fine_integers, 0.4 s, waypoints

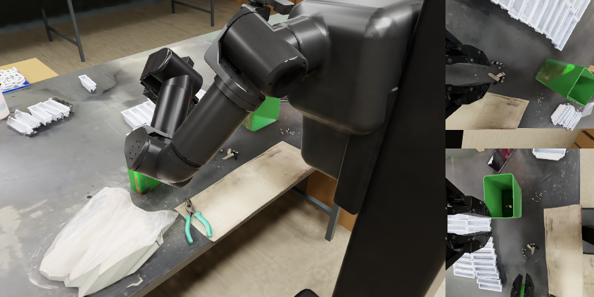R 454 -151 300, 8 10 -99, -5 99 9, 30. L 385 74 131, -4 -60 -80, -87 -37 32, 32. Camera -404 630 740, 64 -50 -58, -62 -79 0
45420,-15066,30049,-755,30512,1434,2994,38488,7447,13144,21857,-13009,3896,3167

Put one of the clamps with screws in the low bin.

45412,-15051,30068,-758,30511,1429,3070,37825,2317,7885,22235,-16930,1586,3125
